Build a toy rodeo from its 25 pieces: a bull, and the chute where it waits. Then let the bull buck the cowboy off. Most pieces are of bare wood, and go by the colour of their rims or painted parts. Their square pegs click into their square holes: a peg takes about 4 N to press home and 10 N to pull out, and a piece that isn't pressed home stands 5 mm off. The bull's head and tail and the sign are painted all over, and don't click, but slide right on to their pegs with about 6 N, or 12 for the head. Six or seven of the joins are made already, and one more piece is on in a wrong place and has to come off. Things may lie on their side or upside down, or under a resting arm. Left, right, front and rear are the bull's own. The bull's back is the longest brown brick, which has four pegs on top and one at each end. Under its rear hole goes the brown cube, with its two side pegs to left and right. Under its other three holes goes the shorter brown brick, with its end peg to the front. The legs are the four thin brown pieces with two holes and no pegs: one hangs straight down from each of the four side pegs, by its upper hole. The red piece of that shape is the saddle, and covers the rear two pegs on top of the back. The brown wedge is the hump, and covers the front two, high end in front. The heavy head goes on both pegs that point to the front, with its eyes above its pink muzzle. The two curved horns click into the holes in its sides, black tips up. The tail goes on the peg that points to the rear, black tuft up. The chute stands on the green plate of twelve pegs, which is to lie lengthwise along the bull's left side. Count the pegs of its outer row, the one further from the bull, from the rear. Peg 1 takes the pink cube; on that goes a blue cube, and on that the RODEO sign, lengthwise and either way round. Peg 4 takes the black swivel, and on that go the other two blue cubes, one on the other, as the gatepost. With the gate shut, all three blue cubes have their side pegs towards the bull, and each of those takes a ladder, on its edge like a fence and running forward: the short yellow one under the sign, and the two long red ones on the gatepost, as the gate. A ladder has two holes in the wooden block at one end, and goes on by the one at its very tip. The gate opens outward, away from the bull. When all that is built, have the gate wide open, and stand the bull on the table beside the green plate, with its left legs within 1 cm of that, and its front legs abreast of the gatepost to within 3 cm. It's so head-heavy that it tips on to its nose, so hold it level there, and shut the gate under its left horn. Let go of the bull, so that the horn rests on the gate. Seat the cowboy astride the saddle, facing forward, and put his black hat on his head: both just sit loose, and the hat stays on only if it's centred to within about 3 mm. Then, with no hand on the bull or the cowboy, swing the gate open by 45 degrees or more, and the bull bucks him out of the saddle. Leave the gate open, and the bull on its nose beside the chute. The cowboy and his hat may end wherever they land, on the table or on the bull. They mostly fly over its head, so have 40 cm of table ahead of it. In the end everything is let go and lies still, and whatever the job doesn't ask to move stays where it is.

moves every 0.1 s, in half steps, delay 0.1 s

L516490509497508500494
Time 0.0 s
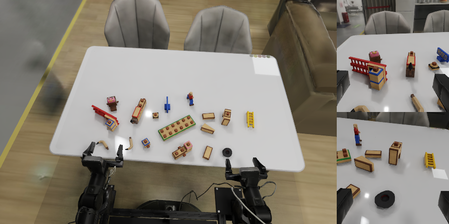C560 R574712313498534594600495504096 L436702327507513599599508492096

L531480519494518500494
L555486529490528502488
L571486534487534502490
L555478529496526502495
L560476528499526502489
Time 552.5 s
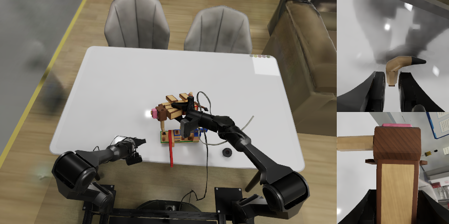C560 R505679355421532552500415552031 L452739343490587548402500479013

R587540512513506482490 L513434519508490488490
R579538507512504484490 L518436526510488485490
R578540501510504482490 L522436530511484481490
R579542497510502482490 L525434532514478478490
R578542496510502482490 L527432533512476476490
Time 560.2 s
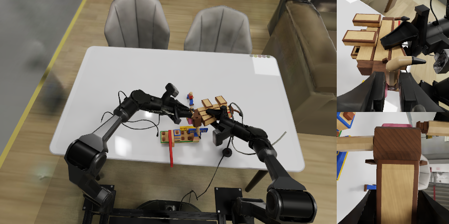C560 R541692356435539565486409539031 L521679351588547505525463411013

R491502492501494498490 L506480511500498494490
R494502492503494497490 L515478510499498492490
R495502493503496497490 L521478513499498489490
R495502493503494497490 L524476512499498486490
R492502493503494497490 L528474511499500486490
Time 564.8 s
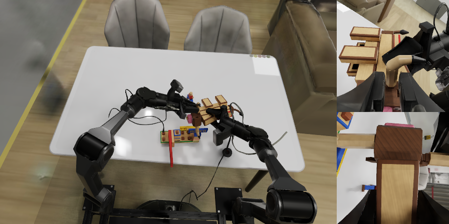C560 R541691356434538565485409538031 L528678356593537503519458411013

R489506491 L509462492503502490490
R488506492 L508462491503502490490
R488506492 L508462491503502490490
R489506491 L508462491502502491490
R488506492 L508462491501502490490
R488506492 L508462491501502490490
R489506491 L503458487503500490490
R489506491 L502458483503498490490
R488506492 L497456479505496488490
R490506494 L497454476505496488490
R492506493 L495454475505498488490
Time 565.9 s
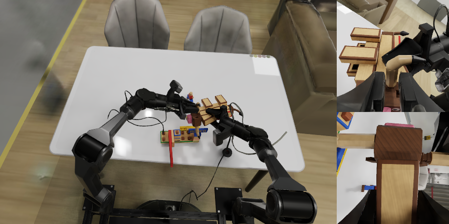C560 R541691356434537565485408537031 L528677355593536505521458412013

R494506495 L495456475505498488490
R495506496 L498460477503500490490
R500508497 L500466482505502491490
R521506513494510500490 L491488495
R531504522497516500490 L486498504
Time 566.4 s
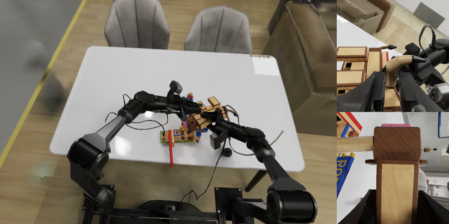C560 R536691352428537558481408535031 L530670351596529506518458411013

R527502521497516500490 L486502504
R520500517497512500490 L486502504
R512498510499508502490 L487502502
R505496507 L489502501
R502494504 L492504501
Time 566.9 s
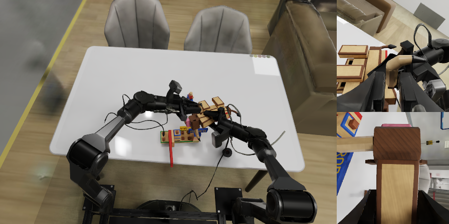C560 R539692354432539562483409538031 L529670351596528507519459411013

R499496502 L496504499
L498504499
L500502497
hold
hold
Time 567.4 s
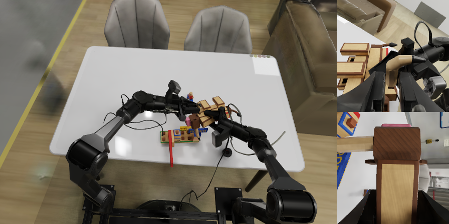C560 R539692354432538563484409538031 L528671351595529507519459411013

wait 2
L493508499499498502490
L489516498497496503490
L487516497497496503490
L490514499499496504490
L490514502499494504490
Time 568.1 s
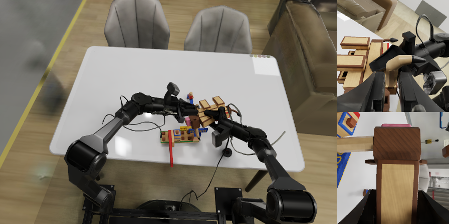C560 R539692354432538563484409538031 L526673350595531507520458411013

L490514505499494504490
L489516506499494504490
L489518506499494504490
L492514506
L495508506
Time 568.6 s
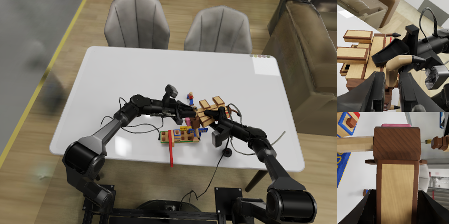C560 R539692354432538563484409538031 L524676349594533508523458412013

L499504507
L499502507
L499502507
L499502507
L500502506
hold
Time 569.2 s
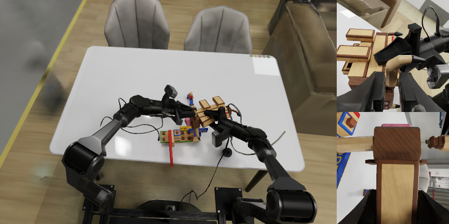C560 R539692354432538563484409538031 L524676350594534509524458412013

hold
hold
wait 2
L501506496498494499490
L502512494498488496490
L502512494498488496490
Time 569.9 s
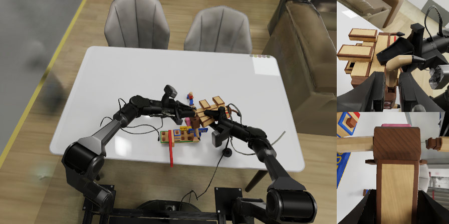C560 R539692354432538563484409538031 L524677350593534512526458413013

L505506491498494496490
L507500492
L508498491
L507498492
L507500492
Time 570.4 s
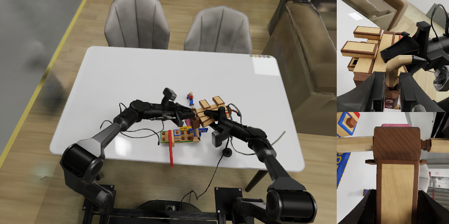C560 R539692354432538563484409538031 L524679350593533516530458414013

L502502494
L501502493
L499502492
L498500490
L500500487
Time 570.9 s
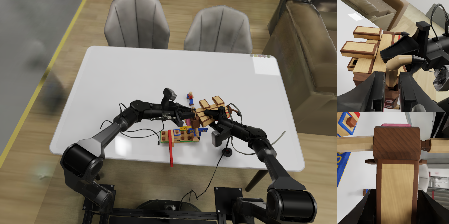C560 R539692354432538563483409538031 L524679350593533516530458414013

L503498484
L508498488
L511500491
L510500495
L510502498
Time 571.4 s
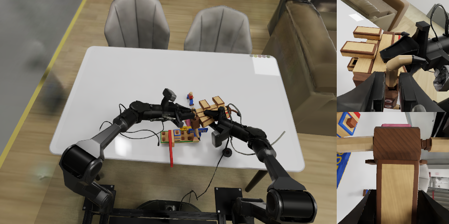C560 R539692354432538563483409538031 L524679350593533517530458414013

L505502497
L503504497
L502502494
L499502492
L503502490
L506502487
L506502487
L506502490
L505504491
L505506491
L505504491
L505504491
L505504491
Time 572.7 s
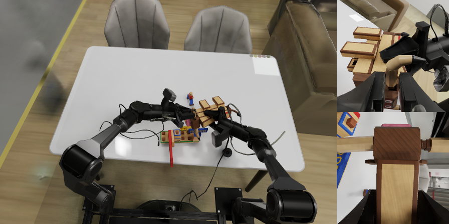C560 R539692354432538563483409538031 L524679350593533517530458414013

L505506491
L505504491
L505504491
L504504493
L503504497
L503502497
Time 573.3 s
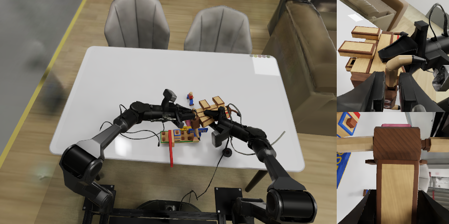C560 R539692354432538563483409538031 L524679349593532516530458414013

hold
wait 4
R500498500 L501510496499502502490
R500496503500502503490 L504518493499504502490
R499480507502504507490 L503538487495506506490
R498466509502504513490 L504556480492508509490
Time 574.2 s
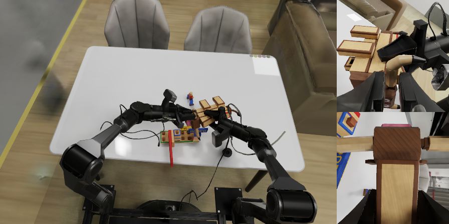C560 R540692354433538563483409538031 L524679349593532515529458414013

R497446513504506520490 L501576472491512511490
R494426513506508526490 L500592463490514512490
R494428513506506526490 L502588464485514514490
R492430512506506526490 L502584467480512517490
R492434512506506524490 L502576470482510521490
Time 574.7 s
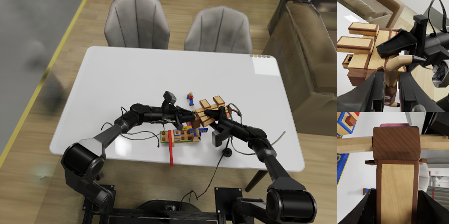C560 R540692355433538563484409538031 L525681348594530514526457414013

R492432512506506524490 L503574469481512526490
R492432512506506524490 L503572469485510527490
R495432512506506524490 L503574469489510528490
R495436512509504521490 L502576467495508522490
R493442508507504519490 L502578464496506517490
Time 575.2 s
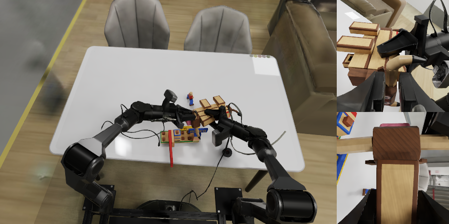C560 R540691355433537564486409538031 L525680349594533514528457414013

R493452505504502517490 L500586463491508513490
R495462503504502514490 L501596462484512513490
R495494496498500506490 L502576470484510513490
R497516492494498500490 L502560476484508513490
R499530489493496496490 L503550481484506513490
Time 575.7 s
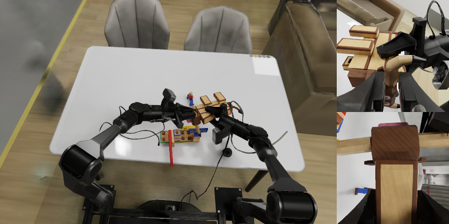C560 R540687356433534566487407535031 L524677350595528517527461412013

R499540489491496492490 L502540486485504511490
R500542487491496492490 L502536489487504510490
R499548486491496489490 L502530491488502508490
R500552484490494487490 L501524493489502506490
R502552486490494487490 L501526493490502505490
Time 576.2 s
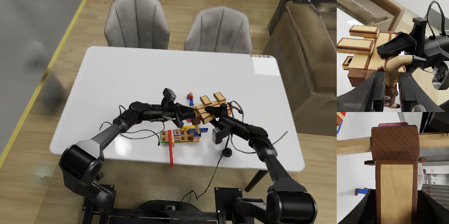C560 R540687356432534566488407536031 L524676350594528517528461412013

R503556484492494485490 L502522494492502506490
R503560484490494484490 L504516495495504509490
R502562483492492482490 L503514497495504509490
R503562484492492482490 L501518496496500505490
R503564484492492482490 L500520494499496502490
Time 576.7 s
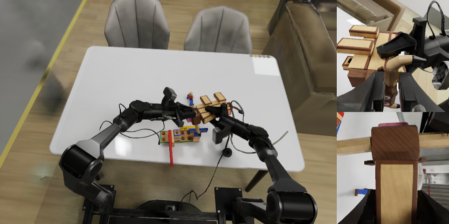C560 R540687356432533566490407536031 L525676350594530516527460412013

R503560484493494484490 L501528493496498502490
R502556486492494485490 L501534493490500505490
R502554486490494487490 L501534493489502506490
R502554486490496487490 L501534493489502506490
R502554486490496487490 L501532493489502506490
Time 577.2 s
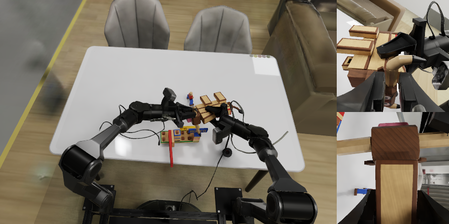C560 R540687356432533566489407535031 L525676350594528517527461412013

R502556486490494487490 L501532493489502506490
R502554486490494487490 L501532493489502506490
R502554486490496487490 L501532493489502506490
R502550489492496488490 L501530493492502506490
R501542490495496488490 L501524493495502506490
R500532494499496489490 L500514497
R501520498501496490490 L500504500
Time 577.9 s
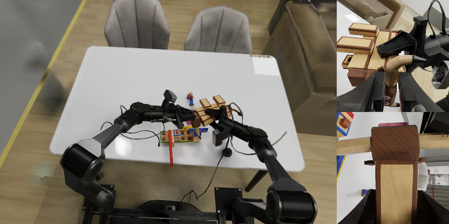C560 R540691355432537564487409539031 L525680348594531514527456414013

R501514498501498493490
R501510498 L499494502
R503508500 L499492502
R503506500 L499492502
R503506500 L500492503
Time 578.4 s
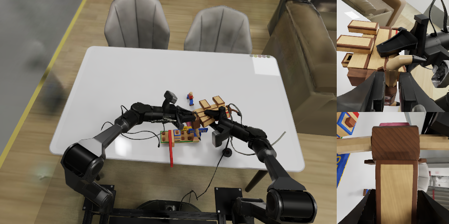C560 R540692354432538563485409538031 L525681348594533513528456414013

R503506500 L500492503
R503506500 L499492502
R503506500 L500492503
R502504501 L500494503
R502504501 L499494502
R502504501 L499494502
R502504501 L500494503
L499494502
L499494502
L499494502
L499496502
L499496502
L500496500
L500496500
L500496500
L500496500
L500496500
L500496500501500498518
L500496500501500498518
L500496500501500498514
L499496502
hold
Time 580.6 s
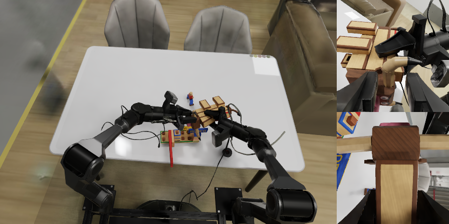C560 R540692355433539563484409538031 L525681348594533513527457414029

hold
hold
R507482522507508501490 L486498501
R514468549511516502490 L473494498
R520462559514520502490 L470494495497500500500
R527454570513526503490 L471492485496504505500
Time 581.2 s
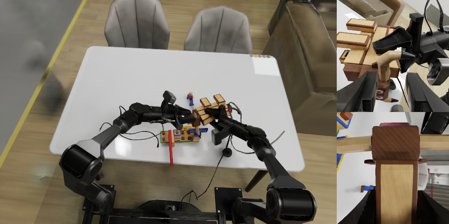C560 R540691358435537567485408536031 L523680348594531514527457414029

R530450573513530503490 L473494477495508506500
R533446576515532505490 L472494471493510508500
R535444575515534505490 L484500460491516513494
R538442575515534505490 L493504449489518519494
R536442568513532503490 L502506449486518522500
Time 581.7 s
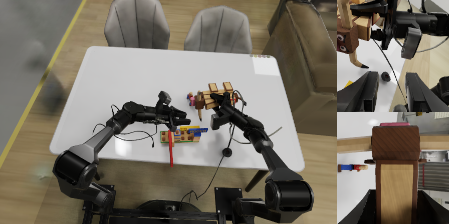C560 R547684373450531581494406532031 L518677342593535507523456413026

R538440567510532503490 L504506446488518526494
R539436565509534505490 L509508444488518529495
R531440553509528505490 L507510456491514526500
R532440551506532505490 L504518459491510532495
R532440554502534507490 L502524457491508538495
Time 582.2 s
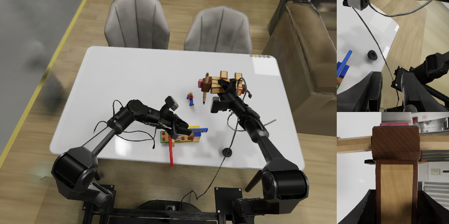C560 R555679387472529591506405532031 L519677330586551491519453414018

R527444555497536510490 L500536463493502544493
R522448548492534512490 L497546473496496547500
R506460536487528512490 L493562484501492548495
R491466526483522514490 L491572489505492549500
R471472515480512514490 L490586494509492548491
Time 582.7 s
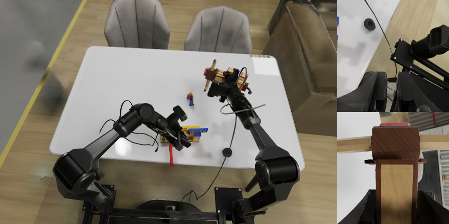C560 R561681398495543590526414543031 L518684319566573484528456415008

R458474506480504514490 L489596498512494544493
R466458503493498505490 L493578508511494533500
R460454497496494505490 L494584513514494530500
R454452495496490505490 L493592515518494531500
R463448497500490503490 L494584516518494526500
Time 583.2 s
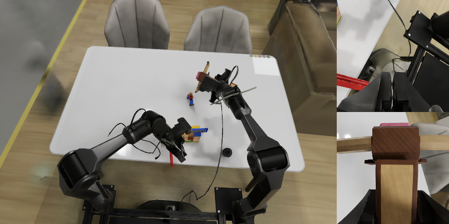C560 R552689397493565576540432562031 L514696314545588486536468412000

R454452492496488505490 L494584519519496524500
R442456487495484506490 L496582520520498523500
R457452489499486504490 L497568521520498517500
R451452484499484504490 L499564523516498512500
R446454480498482506490 L502562525515498507500
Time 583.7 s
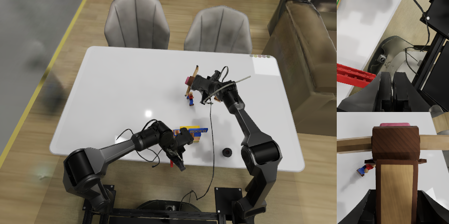C560 R539693394481577561541449576031 L512709312532594491539478410000

R458450485500484506490 L503556527513498506500
R454452479499482507490 L503554527513498503500
R445454471496478507490 L503552527511498502500
R456452475500480506490 L505546525511500502500
R451454468499476507490 L505534525511500502500
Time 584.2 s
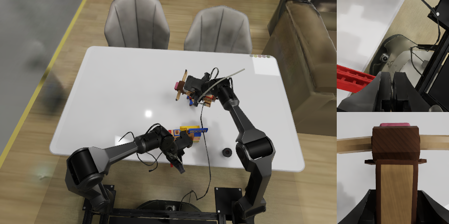C560 R527696389468583547536465587031 L511716312530595492540480411000

R445456463497474510490 L506524524511500502500
R455454467499478507490 L506520524510500501500
R455456461496476507490 L505520522510500501500
R448458453495472509490 L505520522510500501500
R460458460498476509490 L505520522510500501500
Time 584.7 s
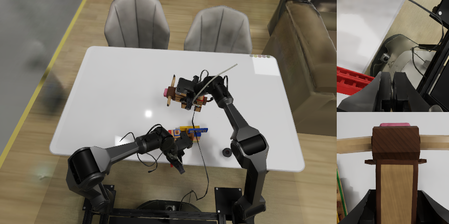C560 R514697382455584529523480595031 L511718312530595493540481410000

R452472464499474510490 L503516521509500502500
R444484470498472511490 L501510514507500501500
R457482476501476511490 L501504508
R480502480499482504490
R497518482498484496490
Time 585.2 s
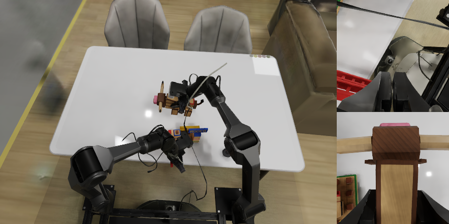C560 R504701378446583515511489599031 L512720315530595497540484410000

R506526481497486492490
R511534475494488492490
R513530469492488491490
R512516471495488493490
R511502472498488496490
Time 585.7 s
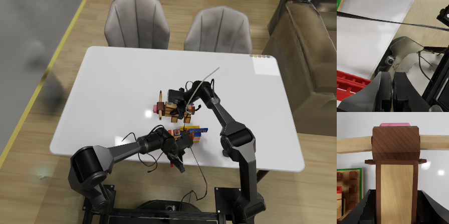C560 R504716375450586504504498600031 L512720315530595497540485410000

R511492472500490497490
R511488472501490498490
R508484475501492498490
R507480477503492500490
R505476478504494501490
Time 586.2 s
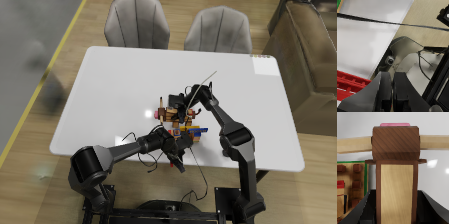C560 R505721372451587500502501600031 L512720315530595497540485410000

R507478480504494501490
R507478480504494501490
R507482480504494501490
R507480480503494500490
R506480481503494500490
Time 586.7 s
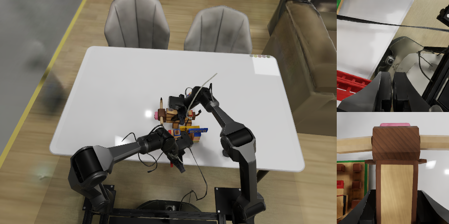C560 R505722372450587501502500600031 L512720315530595497540485410000

R506480481501494498490
R507480482501494498490
R507480482501494498490
R507480482501494498490
R507482482501494498490
R506482487
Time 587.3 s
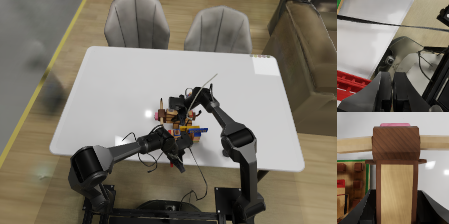C560 R505722371450587501501500600031 L512720315530595497540485410000

R504482493
R501484496
R501490498
R500494500
hold
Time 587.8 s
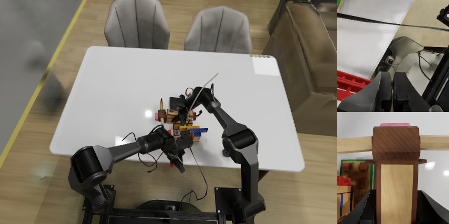C560 R506720369450587501500499600031 L512720315530595497540485410000

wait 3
R498502499
R498506493500498500490
R498508493
R498512493
R500514494
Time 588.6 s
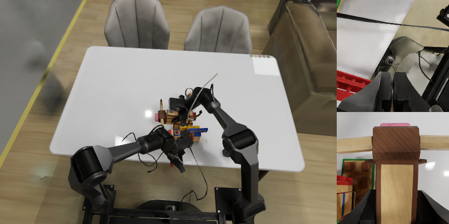C560 R506721368451587500498499600031 L512720315530595497540485410000

R500514497
R500514500
R499508502
R497508503
R499506502
